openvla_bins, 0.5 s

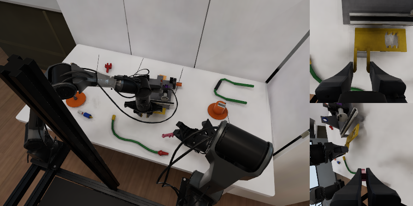R 91 123 771, -56 -12 82, 52 72 45, 9. L -48 50 867, 1 50 87, 99 12 -8, 32. Camera 799, 0 -57 -82

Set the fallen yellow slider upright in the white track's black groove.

128 128 128 128 128 128 0 129 114 129 119 128 128 76
